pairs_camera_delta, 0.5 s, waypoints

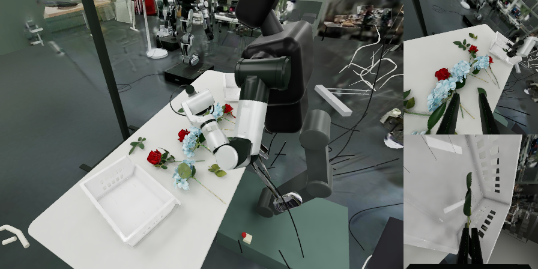R 404 -354 1583, 40 11 91, 38 -92 -5, 2. L -7 -122 1037, 4 -2 100, 88 -46 -4, 31. Camera 880, -1 -75 -66

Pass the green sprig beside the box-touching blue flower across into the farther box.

R: position x=-3 y=+29 z=+12 rotation rx=-0.5 ry=-0.8 rz=-1.4 grip=-2 | L: position x=+0 y=+0 z=+0 rotation rx=+0.0 ry=+0.0 rz=+0.0 grip=+1
